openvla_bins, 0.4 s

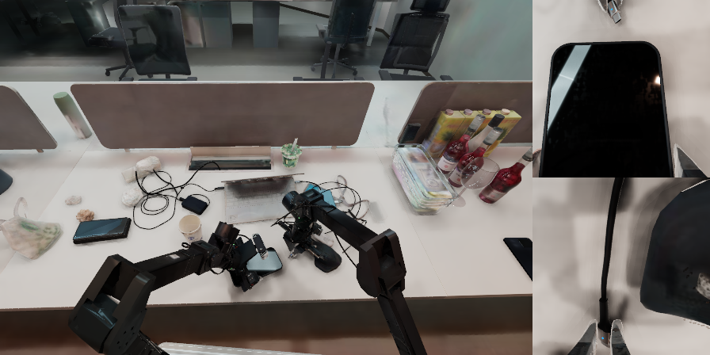R 90 254 862, -15 79 60, 71 51 -49, 10. L -42 281 809, 53 40 74, 41 65 -64, 82. Camera 815, 1 -69 -73

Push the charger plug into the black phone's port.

128 117 116 137 130 140 0 128 128 128 128 128 128 121
